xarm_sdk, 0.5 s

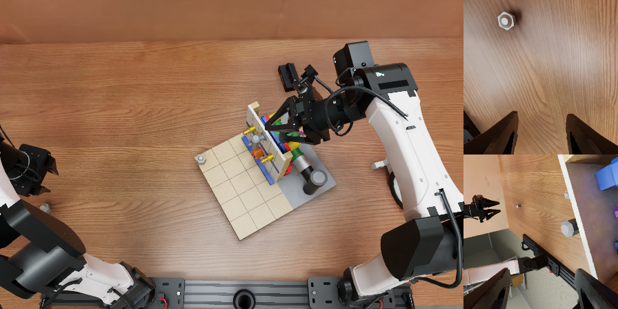R 313 -61 270, -5 80 -60, 0 -60 -80, 57. L 242 452 155, 0 -8 -100, 96 -27 2, 41. Camera 25 33 888, 36 0 -93, 0 -100 0
right.set_servo_cartesian([312.8, -61.4, 270.1, -126.6, 1.8, 2.1])
right.set_gripper_position(517)
left.set_servo_cartesian([242.1, 452.0, 155.0, 178.9, 4.6, 74.0])
left.set_gripper_position(370)

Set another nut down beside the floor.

right.set_servo_cartesian([312.8, -61.1, 270.4, -126.6, 1.8, 2.1])
right.set_gripper_position(525)
left.set_servo_cartesian([211.7, 504.4, 112.2, 180.6, 1.0, 76.2])
left.set_gripper_position(379)
